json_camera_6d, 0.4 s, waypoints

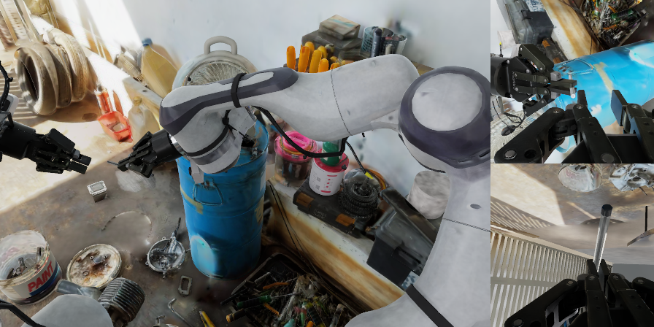R -293 4 817, -87 35 35, 5 77 -64, 7. L -382 3 791, 83 37 42, -56 56 61, 31. Camera 1150, 2 -74 -67
{"right": {"position": [-0.293, 0.004, 0.817], "rotation": [0.492, 0.537, 0.686, 0.052, 0.768, -0.638], "gripper": 0.007}, "left": {"position": [-0.382, 0.003, 0.791], "rotation": [0.006, 0.739, -0.674, -0.561, 0.560, 0.609], "gripper": 0.031}}

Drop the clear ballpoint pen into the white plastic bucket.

{"right": {"position": [-0.296, 0.002, 0.821], "rotation": [0.483, 0.551, 0.680, 0.037, 0.763, -0.645], "gripper": 0.000}, "left": {"position": [-0.372, -0.022, 0.784], "rotation": [0.033, 0.763, -0.645, -0.539, 0.557, 0.632], "gripper": 0.031}}
